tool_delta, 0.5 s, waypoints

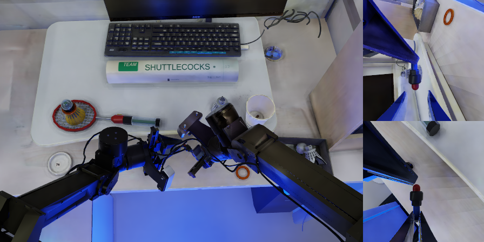R 34 788 286, -48 85 20, 63 18 76, 7. L -16 792 311, 88 31 36, -21 93 -30, 27. Camera 909, 0 90 43, 100 1 0

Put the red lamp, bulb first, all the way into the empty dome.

R500500500500500500493 L492541459507476425519
